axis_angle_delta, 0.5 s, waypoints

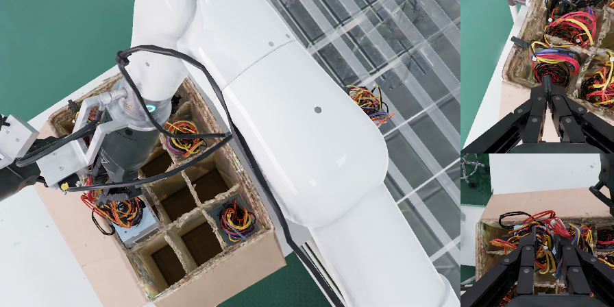R 421 63 454, -13 47 -87, 99 10 -10, 20. L 571 113 293, 31 -60 -74, -89 -45 0, 0. Camera 233 -63 1305, 19 -9 -98, -42 -91 0

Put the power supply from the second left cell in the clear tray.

right position: -2.9 -0.6 12.6; rotation: 0.31 -0.95 0.02 5.7; gripper: 0.0
left position: -0.1 0.1 -0.2; rotation: 0.66 0.73 -0.16 0.5; gripper: 0.0
